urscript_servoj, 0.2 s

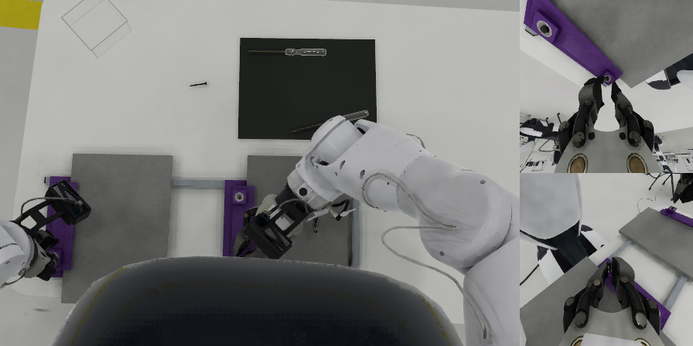R joints -15 -89 -57 -48 -70 -35 -68, 219 34 83, -70 60 -38, 65 76 1, 5. L joints 59 -9 -14 -118 33 6 -48, 184 358 72, 0 -1 -100, -64 -77 1, 11. Camera 183 0 1062, 18 2 -98, 10 -100 0
servoj([-0.2678, -1.5510, -0.9884, -0.8304, -1.2136, -0.6075, -1.1862]) # right
rq_move(244) # right
servoj([1.0261, -0.1491, -0.2388, -2.0546, 0.5678, 0.1073, -0.8455]) # left
rq_move(231) # left

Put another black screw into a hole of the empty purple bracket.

servoj([-0.3087, -1.5741, -0.9914, -0.7805, -1.2224, -0.6059, -1.2030]) # right
rq_move(255) # right
rq_move(233) # left
